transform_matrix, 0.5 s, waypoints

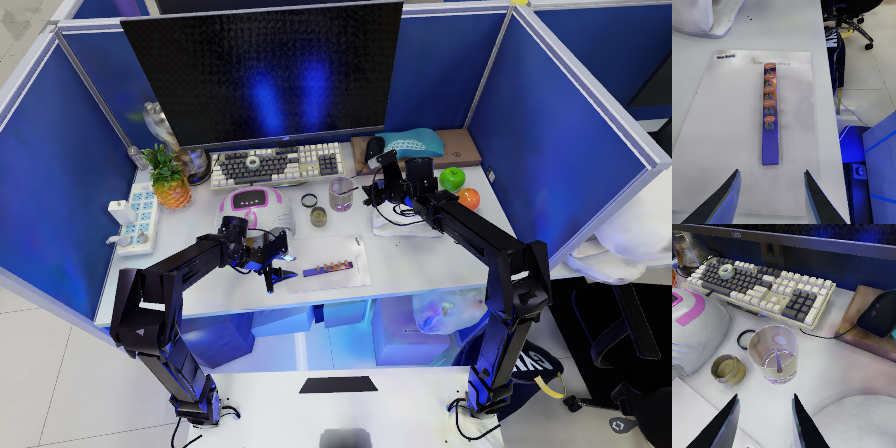R 510 -89 175, 66 57 -49, 59 -80 -12, 33. L 327 120 71, 11 -79 -60, -99 -14 0, 41. Camera -103 26 886, 57 -2 -82, -3 -100 0
right matrix: 0.461 0.590 0.662 0.510 0.210 -0.798 0.565 -0.089 0.862 -0.122 -0.492 0.175; gripper: 0.033
left matrix: 0.089 -0.990 0.113 0.327 -0.596 -0.144 -0.790 0.120 0.798 0.003 -0.603 0.071; gripper: 0.041

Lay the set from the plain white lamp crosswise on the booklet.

done
